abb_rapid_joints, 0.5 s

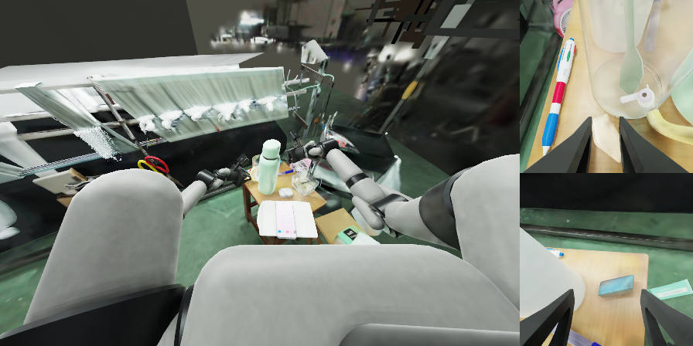R joints -24 20 -17 -87 21 46 -31, 659 -90 74, 51 59 -63, 63 -75 -19, 56. L joints -9 36 -21 -99 13 21 -40, 574 97 12, 44 -70 -56, -84 -53 0, 23. Torso joints 300. Base. Camera 63 57 556, 70 -2 -71, -1 -100 2
T_ROB_R: MoveAbsJ [-24.1,20.5,-17.5,-86.8,20.6,46.0,-31.3], vmax, fine, tool0;
T_ROB_R: g_MoveTo 56.0;
T_ROB_L: MoveAbsJ [-8.8,36.0,-21.1,-99.2,12.7,20.6,-40.1], vmax, fine, tool0;
T_ROB_L: g_MoveTo 23.0;
Set_torso [300.0];
Set_base [0.0,0.0,0.0];

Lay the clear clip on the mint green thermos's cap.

T_ROB_R: g_MoveTo 57.2;
T_ROB_L: MoveAbsJ [-8.6,39.0,-20.1,-104.0,15.6,23.0,-40.1], vmax, fine, tool0;
T_ROB_L: g_MoveTo 18.3;
